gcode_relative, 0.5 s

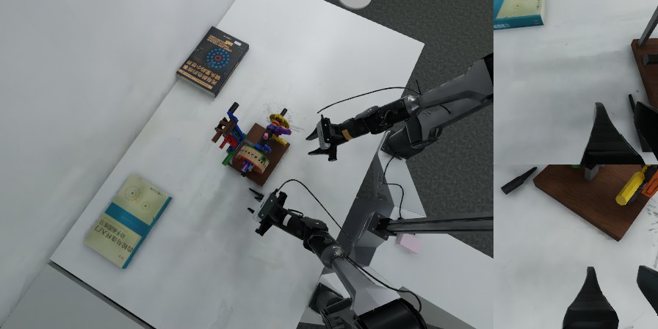R 271 -117 63, 51 35 -79, 56 -83 -1, 47. L 338 155 78, 78 -1 -63, -7 -99 -8, 36. Camera 321 237 876, 13 -22 -97, -87 -49 0

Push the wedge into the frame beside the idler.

T1 G91 G1 X40.1 Y-34.9 Z-2.1 A5.2 B-8.6 C1.3 S50.2
T2 G91 G1 X-39.1 Y-32.1 Z-20.4 A-2.5 B6.1 C-1.1 S35.6
